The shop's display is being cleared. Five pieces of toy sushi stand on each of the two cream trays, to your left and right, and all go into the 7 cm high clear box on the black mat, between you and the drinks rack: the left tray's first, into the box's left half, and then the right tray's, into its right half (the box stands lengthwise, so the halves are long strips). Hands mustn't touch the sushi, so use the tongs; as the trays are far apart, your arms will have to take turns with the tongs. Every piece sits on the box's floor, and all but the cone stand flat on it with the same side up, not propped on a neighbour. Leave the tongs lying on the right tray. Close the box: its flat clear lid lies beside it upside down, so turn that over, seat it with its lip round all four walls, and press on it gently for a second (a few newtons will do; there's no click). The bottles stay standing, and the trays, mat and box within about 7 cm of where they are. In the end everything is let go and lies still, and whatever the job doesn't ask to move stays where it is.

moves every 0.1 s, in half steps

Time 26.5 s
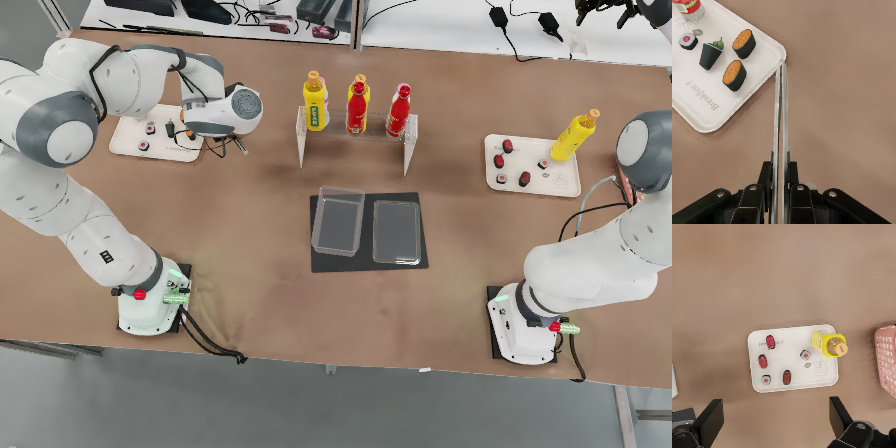C566 R658675455505600502599495484088e638629337 L423763443470587539584504555017e384628351

L467454547478518480490
L466456545480516481490
L465456544481516483490
L462454545483516484490
L459450548483516484490
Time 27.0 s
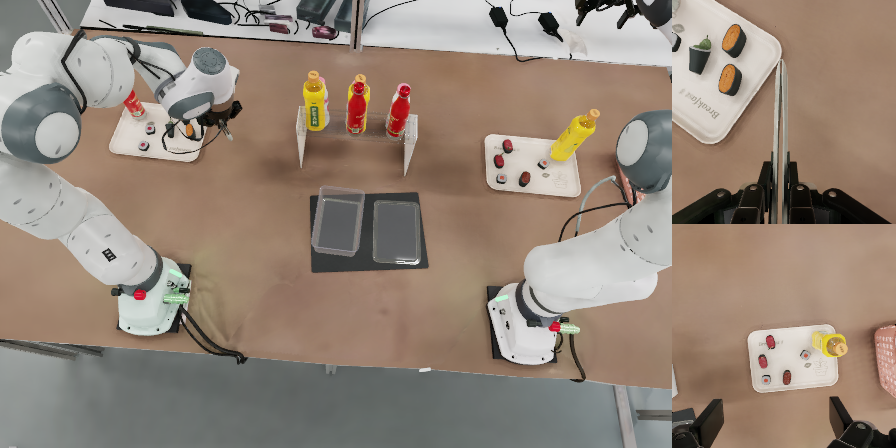C566 R658675455505600502599495484088e638629337 L416759448484596525589503546017e378627349

L456450549483516484490
L449448550479516487490
L439448548477516488490
L432446550474516489490
L427446552472518490490
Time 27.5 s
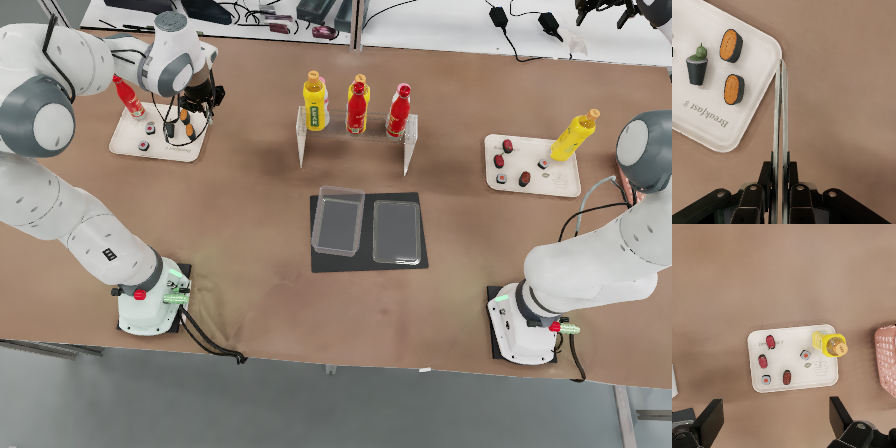C566 R658675455505600502599495484088e638629337 L406753453497600509593500536017e375627350

L418448557467520491490
L413454564464520492490
L433468561475514498490
L430478569473514502490
L430482570469516502490
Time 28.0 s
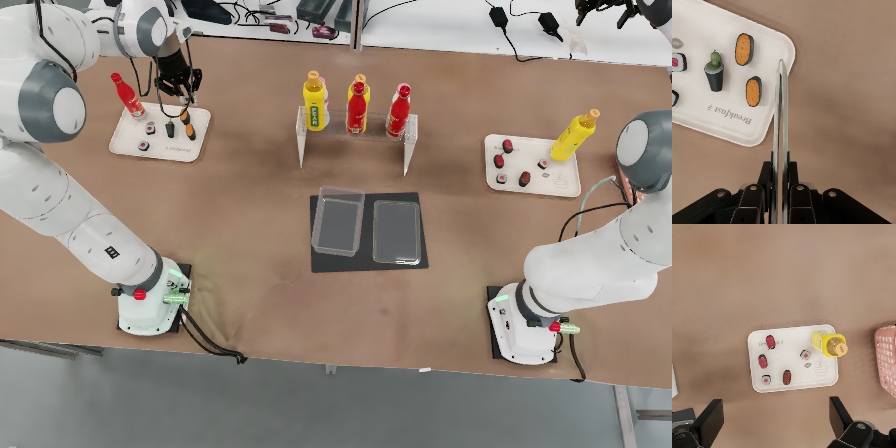C566 R658675455505600502599495484088e638629337 L395745457506599491597497526017e376628355

L440486562472514504490
L428484574470516505519
L420484577466518503519
L436488566474514504519
L428496574472514506511
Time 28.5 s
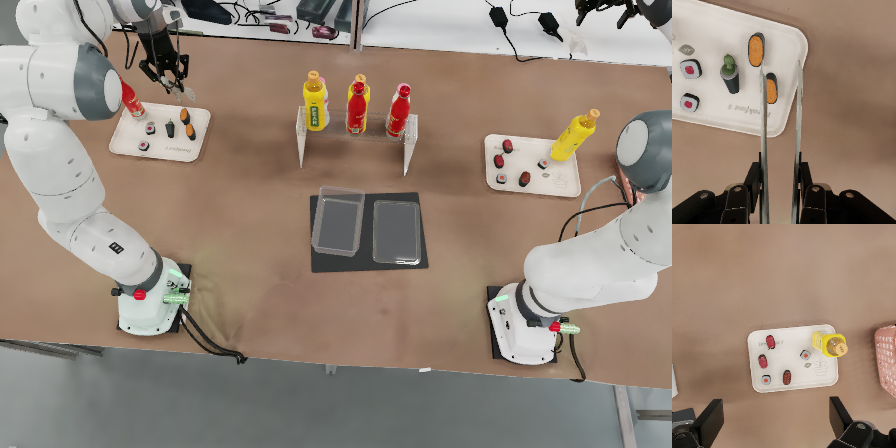C566 R658675455505600502599495484088e638629337 L385742464508595471599497515036e384635371

L429504572469514507500
L442504561474512506500
L447522560479510509500
L455536551484508508500
L461538542484506506500
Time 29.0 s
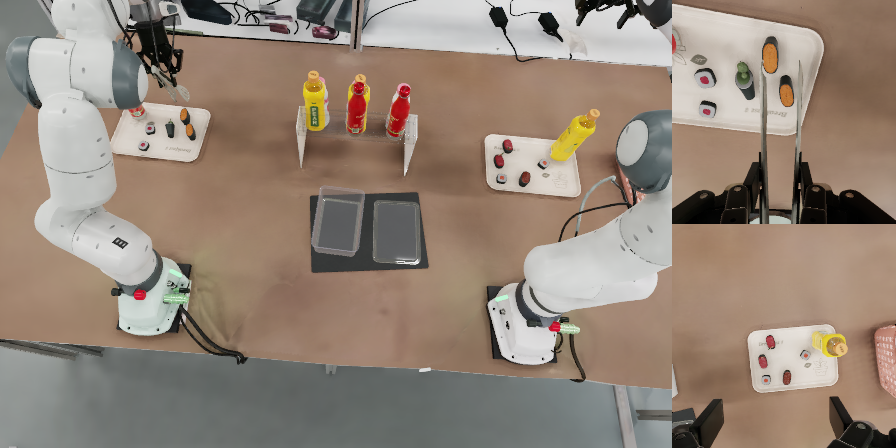C566 R658675455505600502599495484088e638629337 L378745471506590456600497507036e387647388

L463534537486504507500
L465522531491502507500
L469518528492502508500
L474516522495500507500
L477514519497500507500
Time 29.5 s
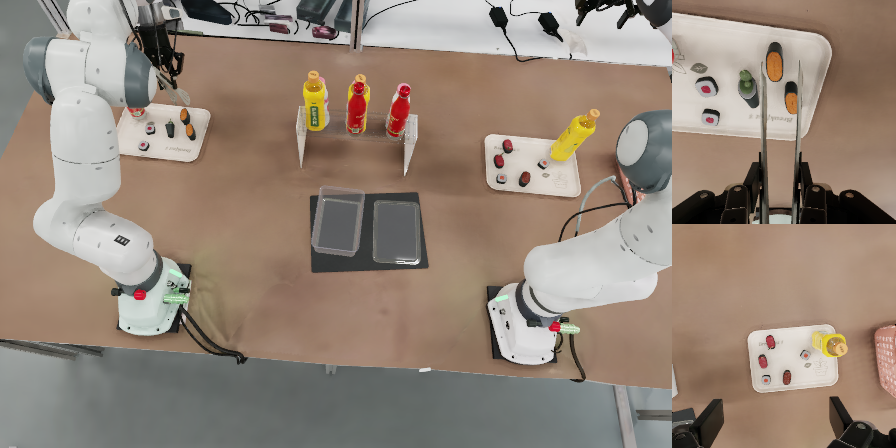C566 R658675455505600502599495484088e638629337 L376750474505587452600497504036e387654394

L478516517497498507500
L477518514497498507500
L476520516499498508500
L476516516499498508500
L477512519499500508500
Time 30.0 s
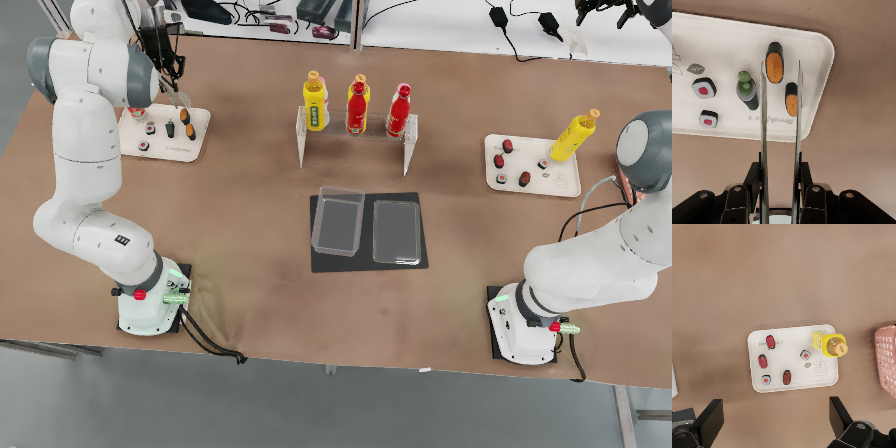C566 R658675455505600502599495484088e638629337 L375753473505587450600497505036e387655396

L477508519501500507500
L476504520501498507500
L476502520501498507500
L476502520501498507500
L478504517501498507500
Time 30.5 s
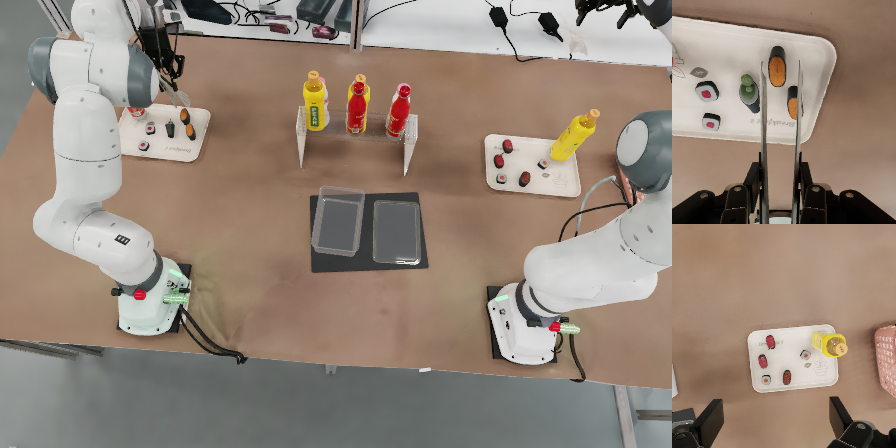C566 R658675455505600502599495484088e638629337 L374753475504587451600497505036e386656396

L483504510500500506500
L490502504500500506500
L496500500
L497496497
L498494495
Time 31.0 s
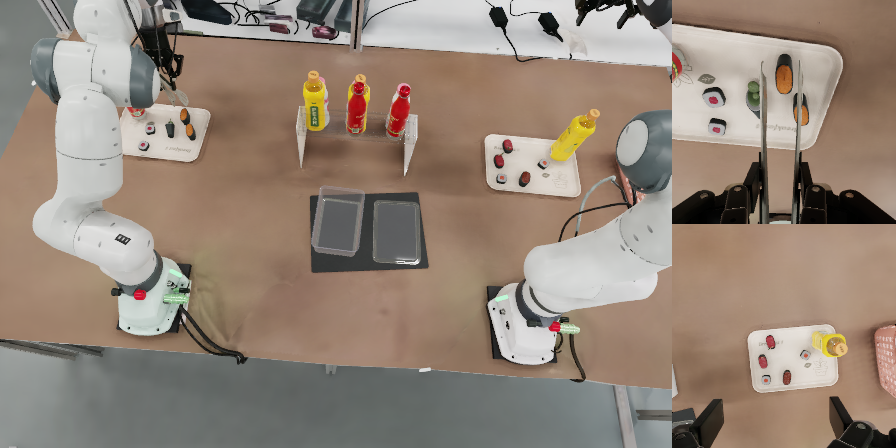C566 R658675455505600502599495484088e638629337 L373754477503587451600499504036e386658398

L499494493
L500496494
L503496493
L503496493
L502496494
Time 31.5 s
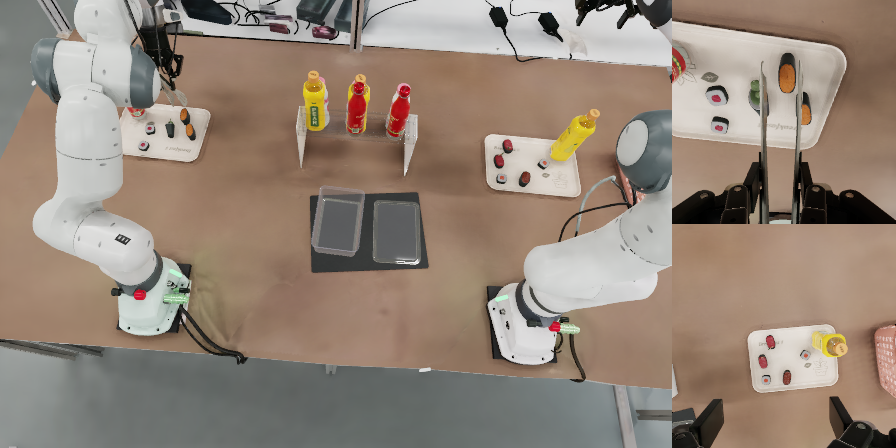C566 R658675455505600502599495484088e638629337 L372754476502587451600501505036e386658398

L502496494
L502496496
L500496496
L500496496
L503506488
L506518481498502499500
L507532477
L507542479
L505546487
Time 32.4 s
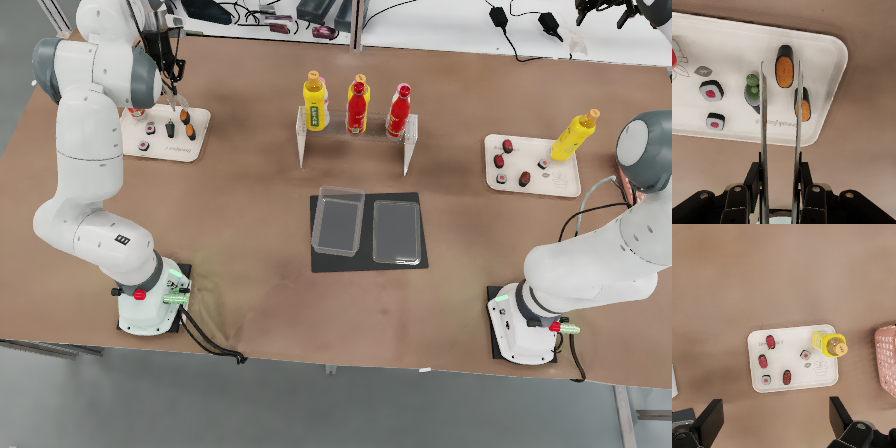C566 R658675455505600502599495484088e638629337 L373756474501586449600501504036e387657397

L502546496
L500542500
L498540504
L498542506
L497542507
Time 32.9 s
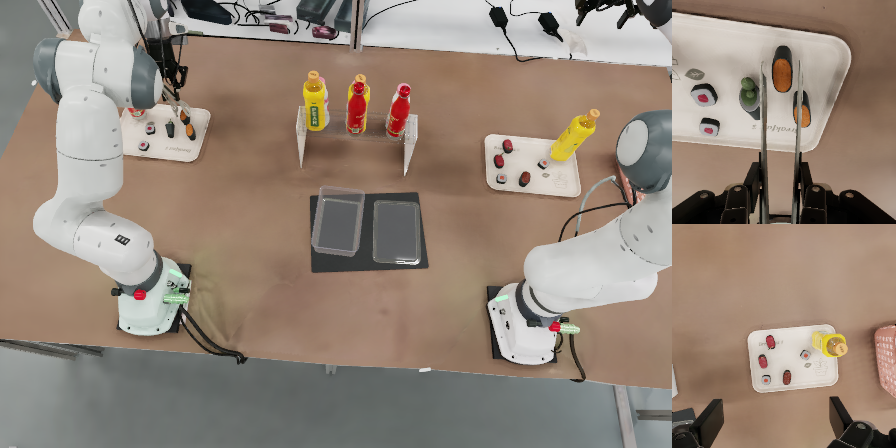C566 R658675455505600502599495484088e638629337 L374761472501586449600501504036e388658397

L497536507
L496532509
L495526511
L495524511
L495524511
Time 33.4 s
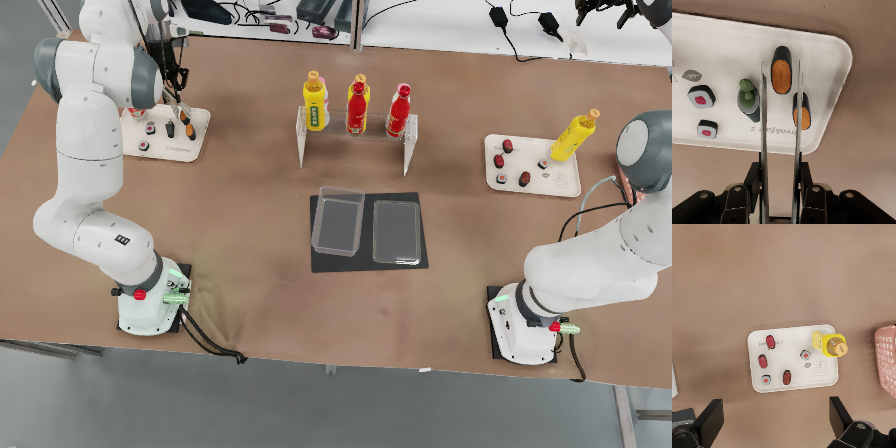C566 R658675455505600502599495484088e638629337 L374763472501586449600501504036e388658397

L495524511
L496520509503500499464
L497516507501500498464
L498508504501500498466
L500504504501500498473
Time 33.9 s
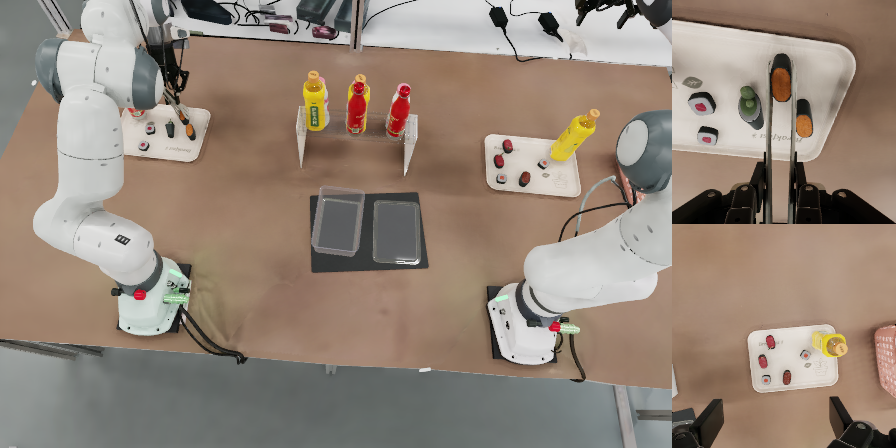C566 R658675455505600502599495484088e638629337 L374765473501586450600501504028e388658398

L500504504501500498473
L500504504501500498473
L500504504
L500502504
L500502504
L500502504
L500478504
L500454504
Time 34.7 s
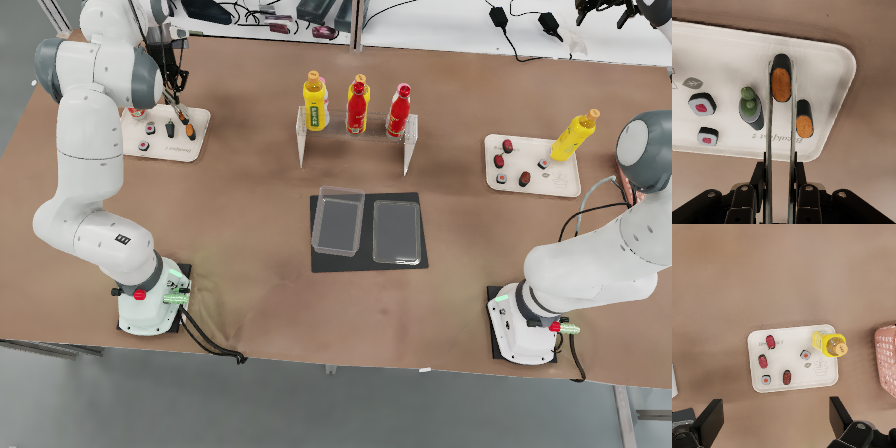C566 R658675455505600502599495484088e638629337 L373765473501587450600501504028e387658398

L503420503
L504390500
L508364486498504499490
L511350474496504500490
L521350450495512502490
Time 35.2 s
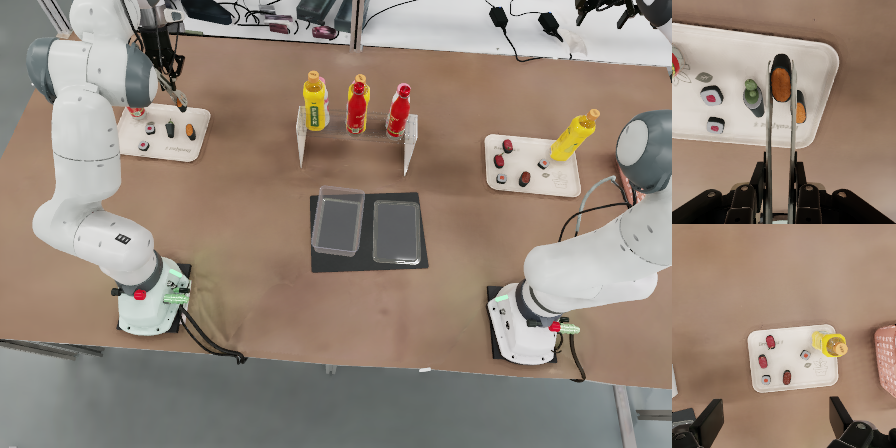C566 R658675455505600502599495484088e638629337 L374751476502588452600499503028e386655395

L533356431495520502490
L548388411497528503490
L558418396497532503490
L558444386495534502490
L556464380495534502490
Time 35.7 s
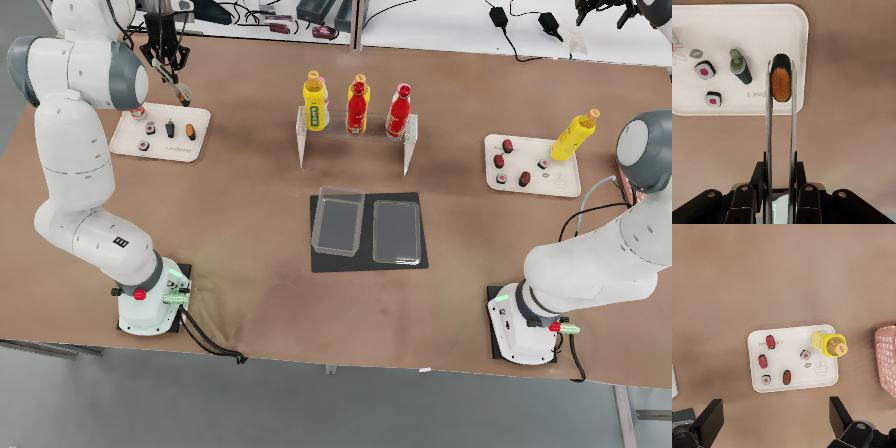C566 R658675455505600502599495484088e638629337 L383736468495587452599500489028e387646386

L551476383497536503490
L548482384499536502490
L548482384499536502490
L548482384500536500490
L546480385500538500490
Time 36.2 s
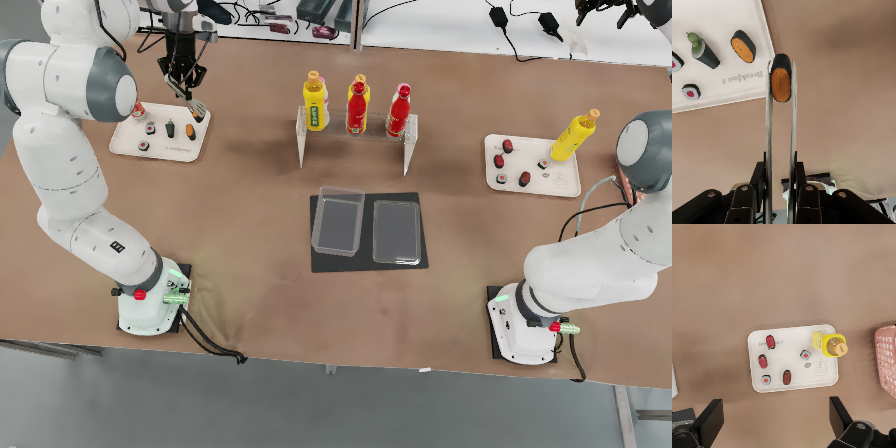C566 R658675455505600502599495484088e638629337 L396736451484586452595500467028e388637373

L545480387502538501490
L543480386502538501490
L542482389502538501490
L540482389502538501490
L538484392502538501490
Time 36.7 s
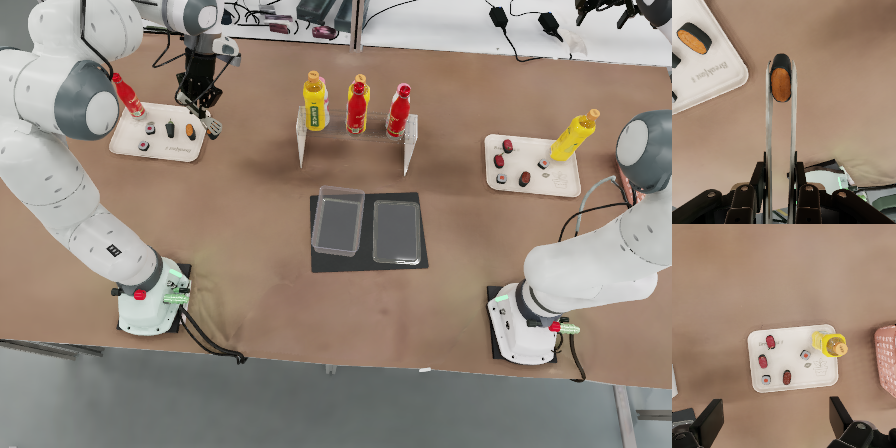C566 R658675455505600502599495484088e638629337 L407736435475586456585499448028e387631362

L537484396504538502490
L538484399504538502490
L539484401504540502490
L538482403504538502490
L540484408504540502490
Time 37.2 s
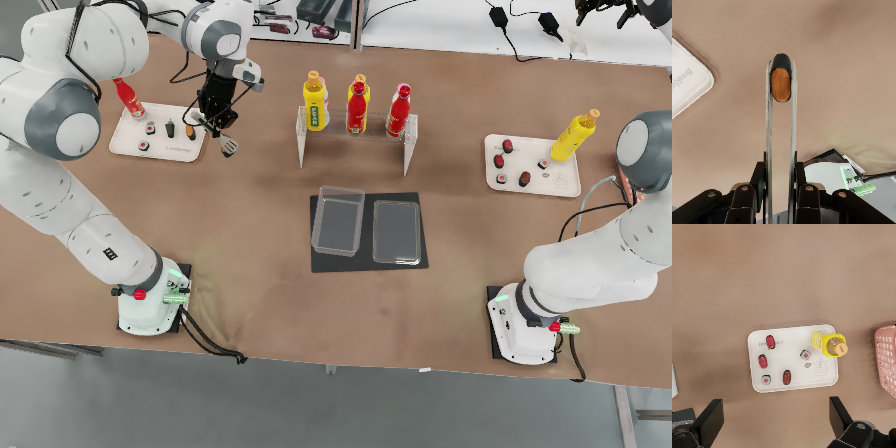C566 R658675455505600502599495484088e638629337 L420736420466586462572498431028e385628353

L541484411504540502490
L542484415504540502490
L546484421504540502490
L549484429506540502490
L549484434506540502490
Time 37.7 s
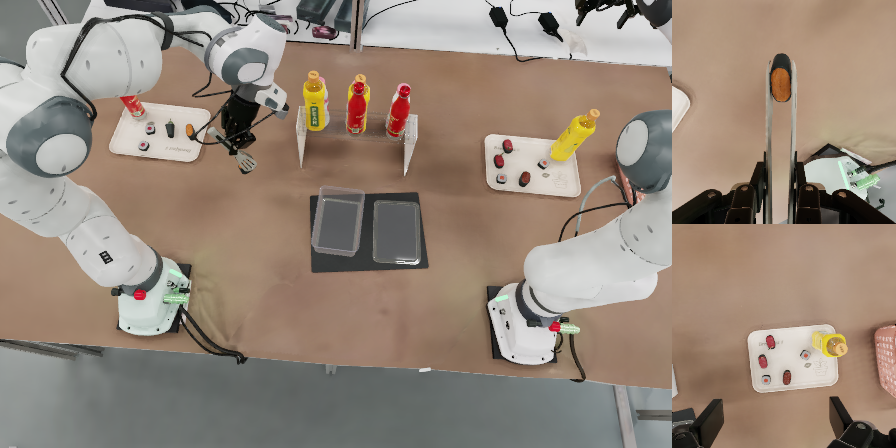C566 R658675455505600502599495484088e638629337 L432736408460586470557498418028e386627348

L554484442506540502490
L557486450504540502490
L561486456504538502490
L568486472504538502490
L576486484505536504490
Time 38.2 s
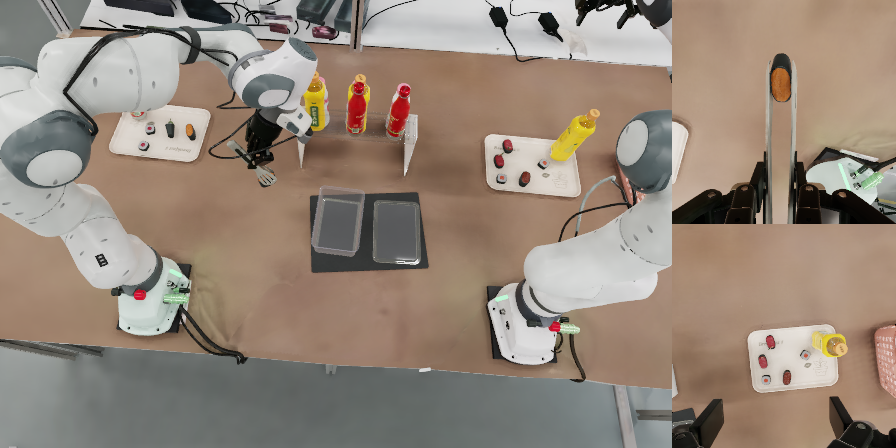C566 R658675455505600502599495484088e638629337 L446736398456587480538498407028e388627345

L585488494504536506490
L562490502504528506490
L564492507501528507490
L568490509501528507490
L580486510503530508490
